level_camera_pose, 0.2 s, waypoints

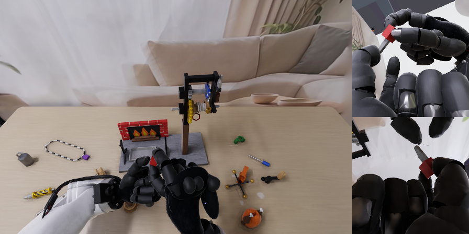R -47 314 188, -85 -7 52, -37 78 -50, 14, tips -4 -139 198, 12 -158 197, -4 -123 119, -5 -129 104, 21 -117 97. L -50 357 211, 27 -90 33, 95 19 -24, 19, tips -14 145 201, 6 164 190, -4 127 108, 4 136 94, 15 128 80. Camera 622, -1 72 70, 100 1 0
R488579297415493552463578450014t500500500i500500500m500500500r500500500l500500500 L487589303527410533595519476019t500500500i500500500m500500500r500500500l500500500

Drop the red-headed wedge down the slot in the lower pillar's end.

R488579297415493552463578450000t499500500 L489585304525409534595517476017
